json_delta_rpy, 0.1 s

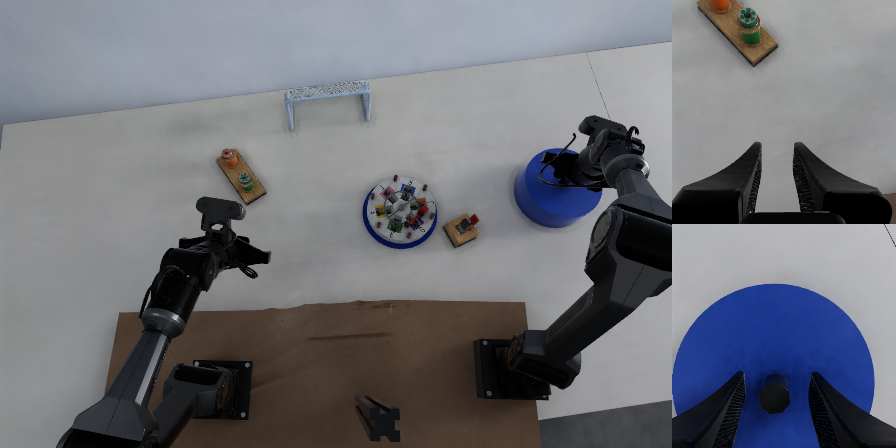R 372 -477 96, 28 -14 -95, -45 -89 0, 44. L 256 228 142, 43 -11 -90, -24 -97 0, 24. Camera -11 44 991, 33 -1 -95, -7 -100 -1

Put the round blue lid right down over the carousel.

{"right": {"position": {"x": 0.1, "y": 0.3, "z": -0.1}, "grip": 0.45}}
